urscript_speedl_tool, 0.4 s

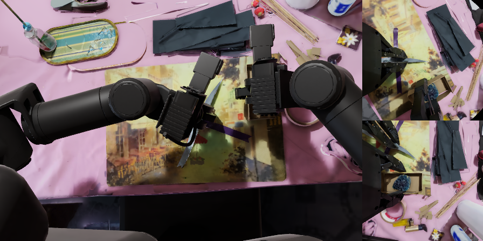R 61 813 157, -1 99 15, 100 0 3, 68. L -82 816 120, 9 98 18, 90 0 -43, 15. Camera 847, -17 98 11, 99 17 0

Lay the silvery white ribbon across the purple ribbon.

speedl(in_tool([0.000, 0.000, 0.000, 0.00, 0.00, 0.00]), a=5) # right
rq_move(120) # right
speedl(in_tool([-0.002, 0.009, 0.001, 0.02, 0.00, -0.09]), a=5) # left
rq_move(231) # left
